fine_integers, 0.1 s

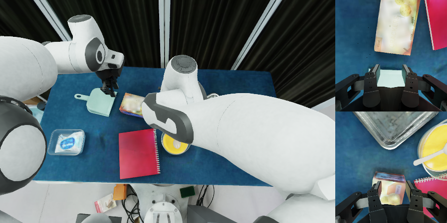R 505 22 121, 4 12 -99, -100 4 -3, 45. L 573 266 115, -20 -11 -97, -98 3 20, 41. Camera 192 13 832, 38 0 -92, 8 -100 3
50509,2236,12060,-21035,21787,930,4547,57333,26585,11468,20451,-20800,-876,4082

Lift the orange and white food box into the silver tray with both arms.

51282,2067,9671,-19455,23246,1364,4557,55940,27227,9965,18901,-22475,-793,4095
